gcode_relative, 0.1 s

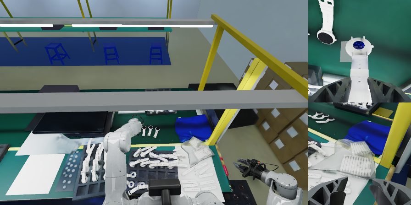R 257 -511 273, 72 39 -57, 49 -87 3, 32. L 649 189 151, 59 11 -80, -26 96 -6, 19. Camera -82 51 1178, 71 -3 -71, -3 -100 1

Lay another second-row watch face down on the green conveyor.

T1 G91 G1 X0.0 Y0.0 Z0.0 A0.0 B0.0 C0.0 S31.7
T2 G91 G1 X22.8 Y-0.8 Z-7.0 A1.5 B-4.8 C-2.8 S0.0
